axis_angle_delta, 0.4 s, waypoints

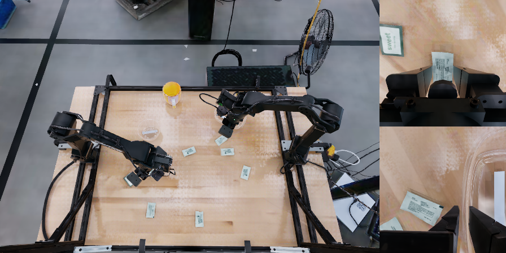R 145 -163 72, 12 21 -97, 89 -45 1, 8. L -63 179 33, 1 2 -100, 75 -66 -1, 31. Camera -302 6 1020, 41 0 -91, 1 -100 0

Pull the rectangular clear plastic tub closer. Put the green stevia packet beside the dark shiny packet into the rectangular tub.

right position: 0.9 8.9 0.8; rotation: 0.00 -0.01 1.00 11.2; gripper: 0.0
left position: 0.0 -0.1 0.0; rotation: -0.98 0.21 0.00 0.2; gripper: 2.8
